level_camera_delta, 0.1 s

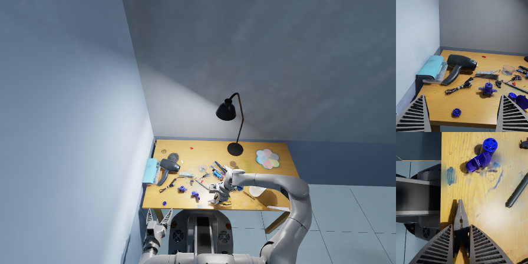R 159 1240 488, -20 98 1, 1 0 100, 25. L -187 1119 379, 3 39 92, 100 -8 0, 119. Camera 1279, 2 74 67, 100 -3 0

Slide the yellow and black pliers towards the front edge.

R499508493499496500483
